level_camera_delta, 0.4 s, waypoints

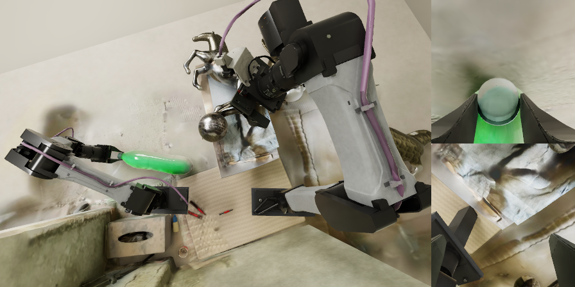R 105 459 181, -33 94 6, 46 10 88, 87. L -501 918 116, 26 96 3, 12 -6 99, 34. Camera 962, -1 98 19, 100 1 0

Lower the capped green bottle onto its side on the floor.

R500500500500500500501 L501500502501498500546
